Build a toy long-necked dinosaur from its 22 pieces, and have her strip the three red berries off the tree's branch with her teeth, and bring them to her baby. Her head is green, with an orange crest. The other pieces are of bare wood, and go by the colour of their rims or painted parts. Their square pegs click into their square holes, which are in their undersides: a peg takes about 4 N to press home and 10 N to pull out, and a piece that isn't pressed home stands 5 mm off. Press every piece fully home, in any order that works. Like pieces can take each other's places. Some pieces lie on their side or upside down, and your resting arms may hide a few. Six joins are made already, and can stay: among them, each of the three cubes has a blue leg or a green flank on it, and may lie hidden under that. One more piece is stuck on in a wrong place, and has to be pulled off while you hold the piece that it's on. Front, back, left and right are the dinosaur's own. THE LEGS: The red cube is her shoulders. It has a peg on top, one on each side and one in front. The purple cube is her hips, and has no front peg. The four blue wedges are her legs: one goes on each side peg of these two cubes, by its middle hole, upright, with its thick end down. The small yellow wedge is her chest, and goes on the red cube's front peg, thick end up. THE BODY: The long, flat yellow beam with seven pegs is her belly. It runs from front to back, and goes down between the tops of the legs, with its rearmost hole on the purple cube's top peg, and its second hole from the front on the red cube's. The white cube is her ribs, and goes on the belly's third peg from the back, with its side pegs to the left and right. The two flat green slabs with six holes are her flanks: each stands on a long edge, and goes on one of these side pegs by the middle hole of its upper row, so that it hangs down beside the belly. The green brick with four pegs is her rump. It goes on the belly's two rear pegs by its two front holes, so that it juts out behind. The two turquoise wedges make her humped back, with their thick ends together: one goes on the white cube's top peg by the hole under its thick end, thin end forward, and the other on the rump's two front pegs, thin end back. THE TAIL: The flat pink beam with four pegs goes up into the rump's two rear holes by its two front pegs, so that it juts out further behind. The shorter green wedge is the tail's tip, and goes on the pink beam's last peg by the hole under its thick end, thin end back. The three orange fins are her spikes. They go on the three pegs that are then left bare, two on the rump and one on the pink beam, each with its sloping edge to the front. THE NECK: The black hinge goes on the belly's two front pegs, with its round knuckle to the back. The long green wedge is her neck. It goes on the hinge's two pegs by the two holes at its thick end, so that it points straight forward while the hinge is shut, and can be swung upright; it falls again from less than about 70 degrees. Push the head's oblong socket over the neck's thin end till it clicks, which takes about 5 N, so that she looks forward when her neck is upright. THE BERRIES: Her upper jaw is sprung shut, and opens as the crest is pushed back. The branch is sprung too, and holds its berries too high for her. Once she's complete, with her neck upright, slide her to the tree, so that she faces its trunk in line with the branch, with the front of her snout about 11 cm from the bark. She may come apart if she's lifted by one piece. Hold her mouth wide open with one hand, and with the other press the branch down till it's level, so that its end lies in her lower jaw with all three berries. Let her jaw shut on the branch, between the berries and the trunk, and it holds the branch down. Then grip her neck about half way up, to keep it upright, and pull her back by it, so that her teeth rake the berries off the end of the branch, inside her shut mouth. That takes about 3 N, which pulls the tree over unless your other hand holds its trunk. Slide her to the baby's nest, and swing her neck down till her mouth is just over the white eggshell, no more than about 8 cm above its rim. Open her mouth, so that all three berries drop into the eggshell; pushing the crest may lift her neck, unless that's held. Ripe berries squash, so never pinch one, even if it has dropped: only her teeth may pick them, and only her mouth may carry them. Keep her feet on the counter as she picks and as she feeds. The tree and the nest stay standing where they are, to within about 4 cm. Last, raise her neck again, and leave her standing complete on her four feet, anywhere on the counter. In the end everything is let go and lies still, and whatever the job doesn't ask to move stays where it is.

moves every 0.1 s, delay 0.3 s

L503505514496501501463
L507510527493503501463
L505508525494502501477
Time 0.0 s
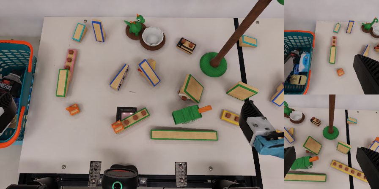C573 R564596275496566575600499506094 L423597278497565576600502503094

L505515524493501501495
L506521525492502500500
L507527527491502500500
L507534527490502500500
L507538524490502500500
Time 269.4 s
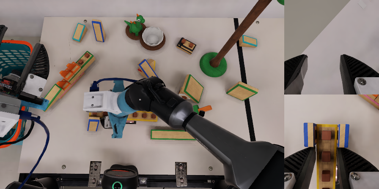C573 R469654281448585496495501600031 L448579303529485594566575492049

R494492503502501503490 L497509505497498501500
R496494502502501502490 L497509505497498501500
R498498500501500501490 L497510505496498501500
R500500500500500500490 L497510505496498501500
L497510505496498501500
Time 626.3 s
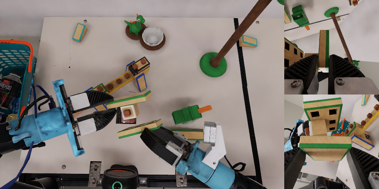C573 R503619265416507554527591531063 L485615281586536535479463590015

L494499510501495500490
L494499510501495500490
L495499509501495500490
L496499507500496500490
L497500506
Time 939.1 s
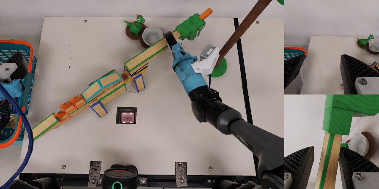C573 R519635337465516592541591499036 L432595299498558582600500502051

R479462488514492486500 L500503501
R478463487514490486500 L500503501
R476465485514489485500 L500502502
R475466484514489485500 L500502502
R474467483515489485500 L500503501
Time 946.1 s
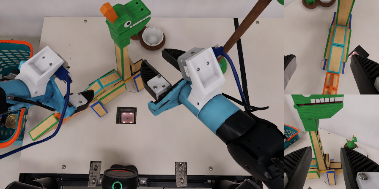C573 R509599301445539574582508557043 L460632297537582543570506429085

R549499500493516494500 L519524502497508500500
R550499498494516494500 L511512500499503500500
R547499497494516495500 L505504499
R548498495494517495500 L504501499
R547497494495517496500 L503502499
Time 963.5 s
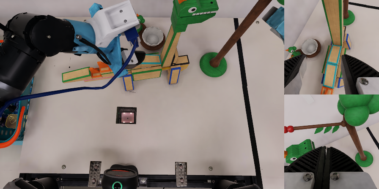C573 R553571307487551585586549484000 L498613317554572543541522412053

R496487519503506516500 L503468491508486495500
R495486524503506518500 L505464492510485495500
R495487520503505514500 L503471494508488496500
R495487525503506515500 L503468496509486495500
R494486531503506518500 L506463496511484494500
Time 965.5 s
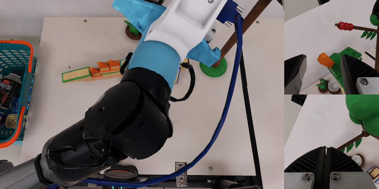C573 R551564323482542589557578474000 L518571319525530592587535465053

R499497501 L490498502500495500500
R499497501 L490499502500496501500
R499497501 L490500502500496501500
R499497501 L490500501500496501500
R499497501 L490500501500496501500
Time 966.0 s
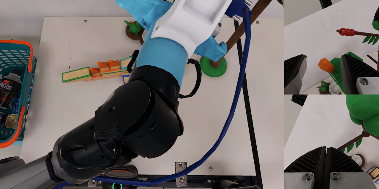C573 R551564323482542589557578474000 L519569319523528593588535467053

R499497501 L491501501499496501500
R499498501 L490501502499496501500
R499498501 L490501502499496501500
L491501501499497501500
L491501501499497501500
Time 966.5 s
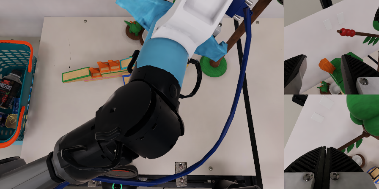C573 R551564323482542589557578475000 L519569319523528593588535468053

L490501501500497501500
L490501501500497501500
L491501501499497501500
L490497501500497500500
L490496501500497500500
L490497501500497500500
L490497501500497500500
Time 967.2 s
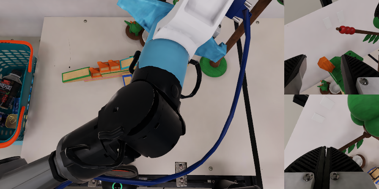C573 R551563323482541589557579475000 L519570320522529593588535468053

L490498501500497500500
L490498501500497500500
L490498501500497500500
L490498501500497500500
L490498501500497500500
L491498501
L492498501
L494499501
L496499501
L496500501
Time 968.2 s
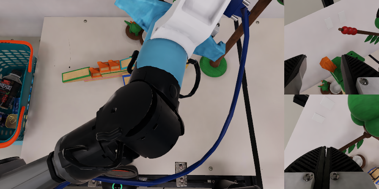C573 R551563323482541589557579475000 L517570320521528594588535469053

L499503514
L503506528
L506507534
L510510534
L505509521
L500506508
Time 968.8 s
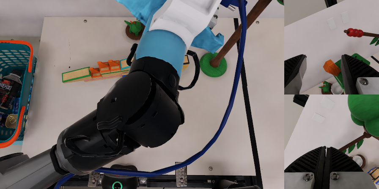C573 R551563323482541589557579475000 L517570326519528594590534472053

L495503502499501497500
L492500499499500492500
L489498499498498487500
L487498499497497484500
L483500500496495482500
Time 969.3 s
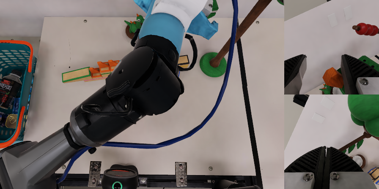C573 R551563323482541589557579475000 L517575331520530593590533470053

L480502501496494481500
L478505501495494480500
L477507501495493479500
R499504508 L478510501494493479500
R497507516 L479512501494493479500
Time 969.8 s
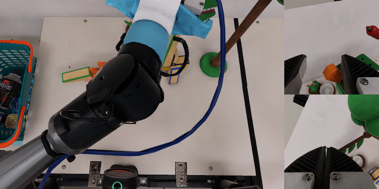C573 R551563323482541589557579475000 L513576329523531592596508474053

R495511524501500500500 L481514502494493479500
R494513525 L484514502495493480500
R495510519 L488510502496495486500
R498508510 L489511502496495487500
R500505503 L489514502496495486500
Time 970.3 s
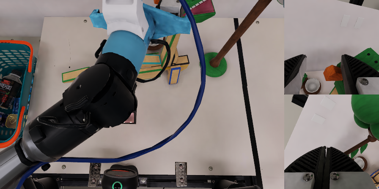C573 R549566330481540590556579476000 L506579328524531592595475483053

R501503500 L491512502497496489500
R501504500 L492512502496496490500
R501504500 L493512502496496491500
R501504500 L493512502497496492500
R501504500 L494512502497497493500
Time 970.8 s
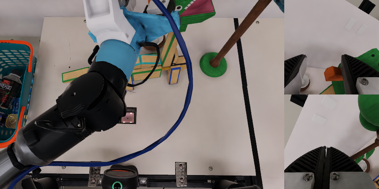C573 R549567332481540590556579477000 L504582327525530592589456490053

R501504500 L494512502497497493500
R501503500 L495511502497497494500
R501503499 L496511502497497494500
R501503499 L496511502498498494500
R501502499 L497509502499498497500
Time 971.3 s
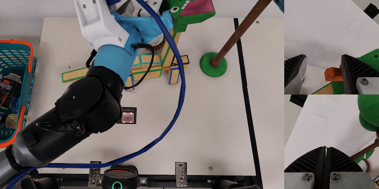C573 R549567332481540590556579477000 L502585327526531592583444495053

L498506502
L498504502
L498505502
L498505502
L498505502
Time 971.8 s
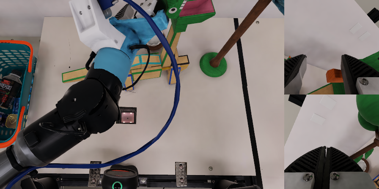C573 R549568332482541589556579476000 L502586327525530592579439498053

L498505502
L498505501
L498505501
L499504501
L499504501
L499503501
L499503501
L499503501
L499503501
L499503501
L499503501
L499503501
L499503501
L499503501
R500506501 L499503501
R500512501 L499503501
R497512500499499499500 L499503501
R494509500 L499503501
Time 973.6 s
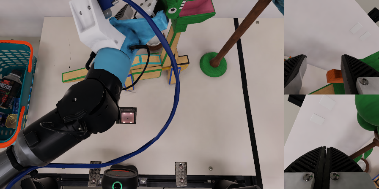C573 R549568332482541589556579475000 L501587327525530592580440498053

R491508499497499499500 L499502501
R489510499495500499500
R489514498492500499500
R490519499490500499500
R493518501491500499500
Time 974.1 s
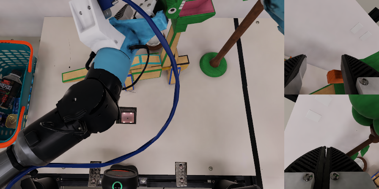C573 R547572331482543588557578474000 L501587328525530592580440498053

R493518501492500499500
R493517501492500499500
R494515501494500499500
R495515501494500499500
R496515502495500499500
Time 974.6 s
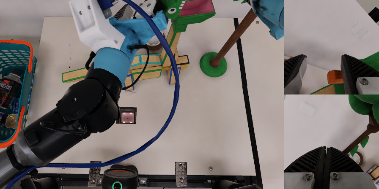C573 R544576331482550585558575468000 L501587328525531592580440498053

R496517502494500499500
R496517502495499499500
R496519502495499499500
R497516502495500499500
R497512502496500499500
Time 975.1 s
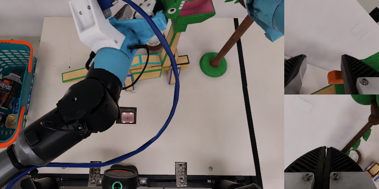C573 R543578330483552584558574466000 L501587328524531592580441499053

R497509502
R498510502497500499500
R498509502497499500500
R498509502497499500500
R498510502497499499500
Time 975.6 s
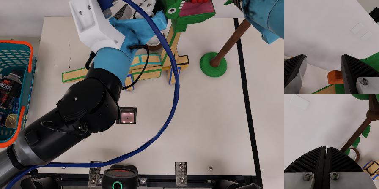C573 R543579330483553583559573465000 L501587328524531592580441499053

R498510502497499499500
R498509502497499499500
R498509502497499499500
R498509502
R498509502
R498509502
R498508502
R499508502
R499507501
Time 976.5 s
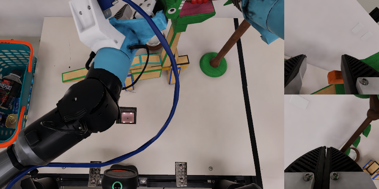C573 R542580330483554583559573465000 L501587328524531592580441499053

R498507501
R498507501
R498507501
R499507501
R499507501
R499506501
R499505501
R499505501
R499505501
R499504501
R499504501
R499504501
R499504501
R499504501
R499503501
R500502500
R500502500
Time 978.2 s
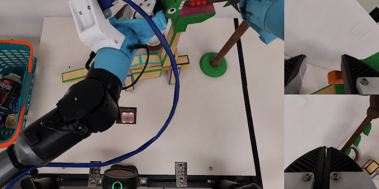C573 R542581331483555582559572464000 L501587328524531592580441499053

R500502500
R500502500
R500502500
R500502500
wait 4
R500504500
R500505500
R499505500
R499505500
R500505500
R500505500
R500505500
R500505500
R500505500
R500505500
R500505500
R500505499
R500505499
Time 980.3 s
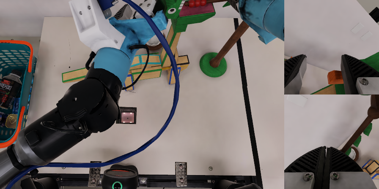C573 R542581331482555582559572465000 L501587328524531592580441499053

R500505498
R500505498
R500507498
R499509498
R500509499
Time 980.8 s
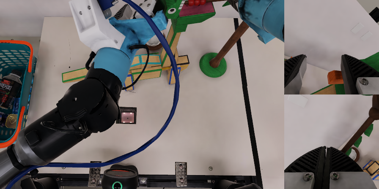C573 R542581331482554582559573465000 L501587328524531592580441499053

R501509499
R501509499
R501509498
R501509498497501499500
R501509499497501499500
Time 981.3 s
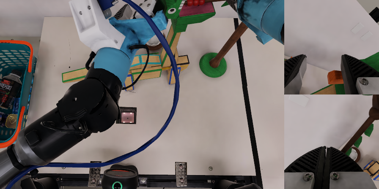C573 R541581331481553583559573466000 L501587328524531592580441499053

R502509499497501499500
R502509499497501499500
R502509499497501499500
R502509499497501499500
R502509499497501499500
R502509499497501499500
R502508499497501499500
R502508499
R501507498
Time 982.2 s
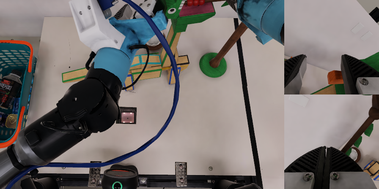C573 R541581331482553583559573466000 L501587328524531592580441499053

R501508498
R501508498 L501496500501501504500
R501508499 L503492500502503509500
R501508499 L504487501504504514500
R501507498 L505484501505505517500
R501507498 L506482502506505520500
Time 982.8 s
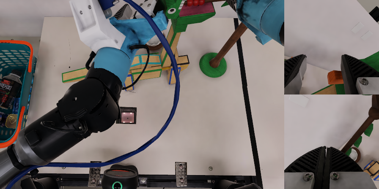C573 R541581331482553583559573466000 L501587328524531592583444497053

R501507499 L508481502506505522500
R501507499 L510481501506505523500
R501507498 L510482501506506524500
R501507499 L512484501506506524500
R501507499 L513484501506506524500
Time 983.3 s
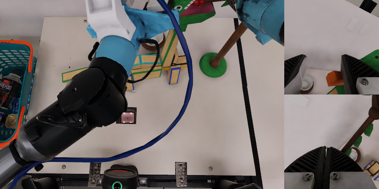C573 R541581331482553583559573466000 L504580329523530592594470486053

R501507499 L514486501506505523500
R501507499 L514488501506505522500
R501507499 L514490501506504521500
R501506499 L512491501505504519500
R500506499 L511493501505503517500
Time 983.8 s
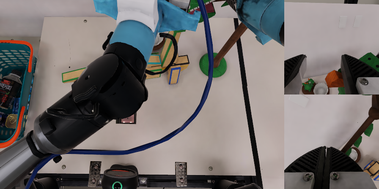C573 R541581331482553583559573466000 L512575331522529593597507475053

R500506499 L509494501504503516500
R501506499 L507494500504502514500
R501506499 L507493500504502512500
R501506499 L508490499503502505500
R501505499 L508488498501501499500
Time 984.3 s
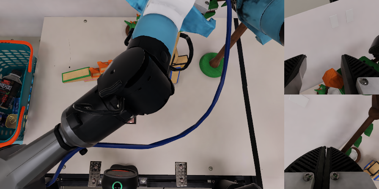C573 R541581331482553583559573466000 L516575332520530593590532471053

R502494499 L502486487501500496500
R503481499 L495485477501500496500
R504479494 L492484470501500497500
R504478491 L488480471501499496500
R503476490504500501500 L487479474502499496500
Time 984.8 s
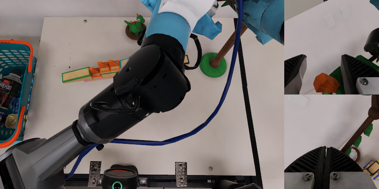C573 R541581331483556581559572463000 L520576330520531593587538469053

R500471493507499502500 L488481481502499496500
R500465494510499503500 L490485488502499496500
R499460494512499503500 L492487494502499496500
R499458493512499503500 L493488497502499497500
R499456492513499503500 L494488497502499497500
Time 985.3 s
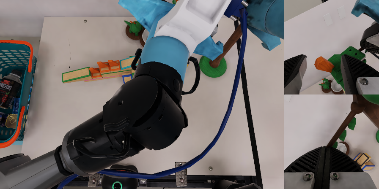C573 R543585327485565575561565455000 L518573321520531593587538469053

R499455492513499503500 L494487497502499497500
R500456492513499503500 L494487497502499497500
R500456493513499503500 L495487497502499497500
R499458495513499503500 L495487498502500496500
R499460497513499503500 L495487498502500496500
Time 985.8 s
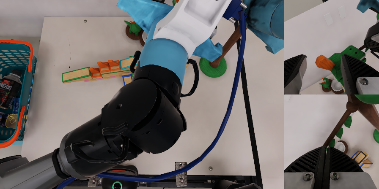C573 R544583324485565574561565454000 L517573321520531593587538469053

R498461498513499503500 L495487498502500496500
R498462499513499503500 L495487498502500496500
R498462499513499503500 L495487498502500496500
R498461499513499503500 L495487498502500496500
R498462499513499503500 L495487498502500496500
R498462499513499503500 L496488498502500497500
R498462499513499503500 L498492499
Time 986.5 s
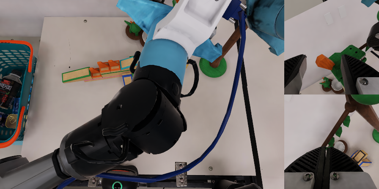C573 R544582323486566574561565454000 L517573320519531593588537469053

R498462499513499503500 L500495500
R498462499513499503500 L501496500
R498467500512499503500 L501497500
R498477501508499502500 L501496500
R499489501504499501500 L501497500
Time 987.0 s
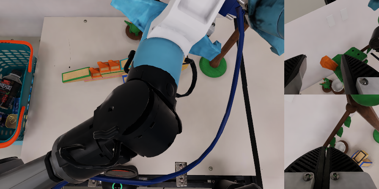C573 R544578323485562577560567457000 L516571320520530593588536470053

R499495502 L501496500
R499497502 L501497500
R498497501 L501497500
R497497501 L501497500
R497497501 L501496500
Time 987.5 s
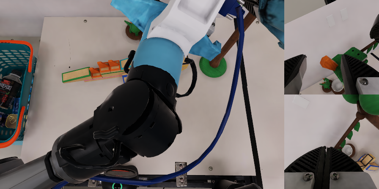C573 R544573322484557580559571462000 L516571320520530593588536470053

R498497502 L501496500
R498497502 L501497500
R498497502 L501497500
R498497501 L501497500
R499497501 L501497500
R499497502 L501497500
R498497502 L505491499503506498507
R498497501 L510486498505511497507
R496487498507496500540 L514483494507517495500
R495476494512492499540 L517484491507521495500
R497472493517490495533 L521500487504523494500
R500473493519490492514 L524515485500524493500
R504484497519491488500 L521525482497523491500
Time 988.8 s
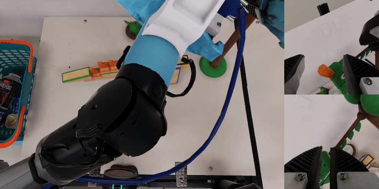C573 R543569321480552583562572470036 L521565318539520590584533456059

R508493501518493484500 L519527479495522489500
R510500502518494482500 L510524478494520486500
R510502502517495482500 L503520478494518483500
R510503500517496482500 L494522481493514480500
R510502498518497482500 L488526486491510478500
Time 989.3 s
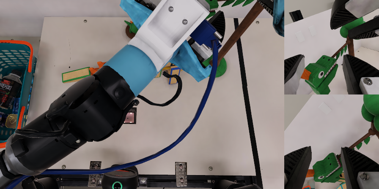C573 R545566319478536591576565493044 L527574311564518575571522433059

R509502496516498484500 L488532496492506482500
R509501496514498486500 L490536502494503486500
R508501496512499487500 L491537505497501490500
R505499497509499491500 L493525505498500493500
R505500497509500492500 L490525509499498494500
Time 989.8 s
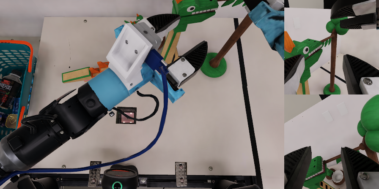C573 R550569317480520596590542509044 L524588306577507564564496423059

R507502495509501490500 L487531512499496495500
R508504494510501489500 L484539515499494496500
R506502496508500492500 L488533514499495498500
R506502495508500491500 L486532514500494499500
R507503494509501491500 L483533514501493499500
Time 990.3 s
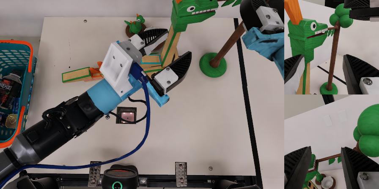C573 R551571315482513597595529514044 L520598308576502565565490424059

R508505492510501489500 L479538515502491500500
R507503494508501491500 L483530513501492501500
R507505494508501491500 L495532514502495505500
R508508493509502490500 L505534515503497508500
R509512492510502488500 L510541516504498511500
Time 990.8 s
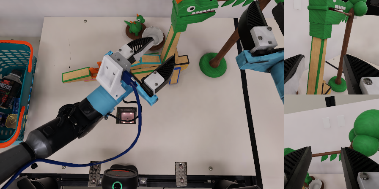C573 R553574312483506598598512517044 L513611312570501571571491430059

R507508494507501492500 L507530512503498508500
R508516496506501491500 L503514509502498504500
R511526497506502491500 L500501506
R512529497505502491500 L500498505
R514531504501503496500 L500499504
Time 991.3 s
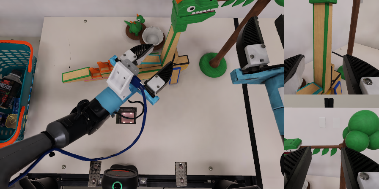C573 R556581309487498599599495513044 L515624316569506572572502431059

R514531510497504501500 L499500504
R515531514496505504500 L500500504
R513527513495504504500 L500500504
R511523516495504504500 L500500504
R509519519496503504500 L500501504
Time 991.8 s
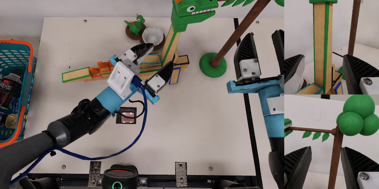C573 R560591310491498600599489509044 L515624316569506572572501431059

R508513519497503504500 L500501503
R508509517498502504500 L500501502
R507505515499502504500 L500501502
R506503513500502504500
R505503511500502503500
